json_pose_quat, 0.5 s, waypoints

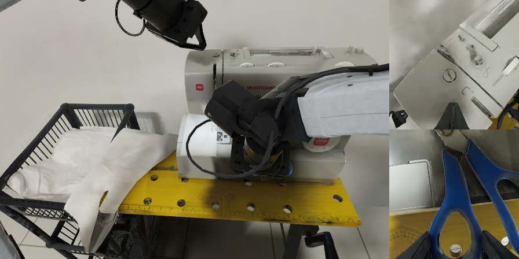R 269 -92 101, 47 -7 -88, -11 -99 2, 42. L 375 28 324, 49 -49 -72, -70 -71 0, 0. Camera -63 -16 498, 74 11 -67, 10 -99 -6
{"right": {"position": [0.269, -0.092, 0.101], "rotation": [0.023, 0.968, -0.053, 0.242], "gripper": 0.042}, "left": {"position": [0.375, 0.028, 0.324], "rotation": [0.143, 0.859, -0.351, 0.345], "gripper": 0.000}}

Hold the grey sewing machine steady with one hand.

{"right": {"position": [0.242, -0.134, 0.250], "rotation": [0.018, 0.960, 0.008, 0.281], "gripper": 0.053}, "left": {"rotation": [0.144, 0.859, -0.351, 0.345]}}
